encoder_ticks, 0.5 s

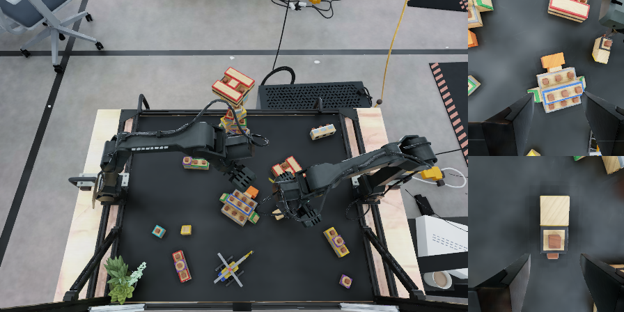R joints 11 89 58 -52 -2 -19, -56 -179 69, -6 12 -99, 87 49 1, 46. L joints 1 115 121 -78 -3 -44, 9 18 219, 5 -31 -95, -71 -67 19, 45. Camera -295 17 1010, 41 0 -91, 0 -100 0
2172,3060,2706,1462,2026,1830,46,2055,3353,3430,1157,2013,1545,45

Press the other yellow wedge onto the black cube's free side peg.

2172,3060,2706,1462,2026,1830,46,1984,3283,3218,1241,2060,1303,45
